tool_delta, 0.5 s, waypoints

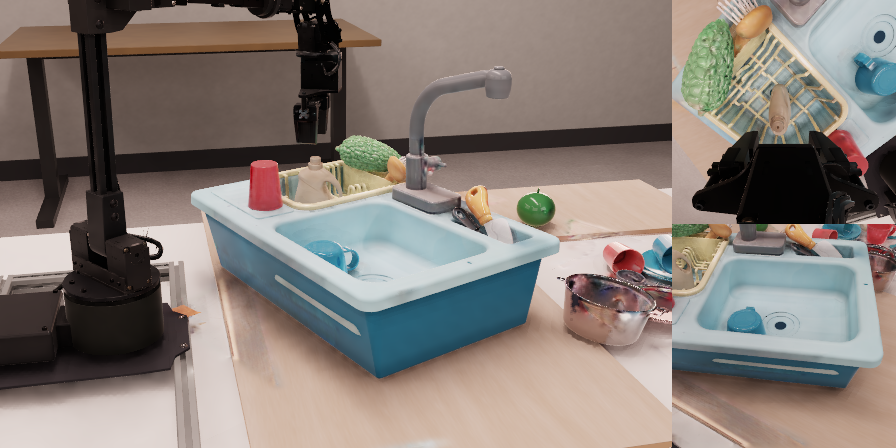R -32 249 1005, 0 100 -1, -20 -1 -98, 47. Camera 449, 0 35 94, 100 0 0

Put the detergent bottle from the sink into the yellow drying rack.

R501499494502501500501
